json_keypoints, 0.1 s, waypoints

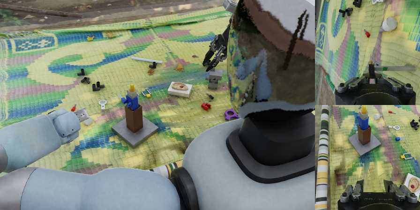R 568 -194 267, 11 49 -86, 99 -16 4, 44. L 630 381 100, 77 16 -62, -59 -21 -78, 12. Camera -243 272 883, 71 -24 -66, -32 -95 0
{"right": {"points": [554.0, -253.5, 371.0, 536.2, -189.5, 266.2, 599.1, -199.5, 268.7]}, "left": {"points": [537.3, 362.3, 174.3, 620.1, 378.0, 87.3, 639.0, 384.7, 112.4]}}

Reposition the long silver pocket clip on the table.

{"right": {"points": [553.8, -253.9, 370.4, 536.1, -189.5, 265.7, 599.1, -199.6, 268.4]}, "left": {"points": [536.8, 353.4, 176.8, 620.3, 372.3, 92.2, 633.4, 371.8, 107.3]}}
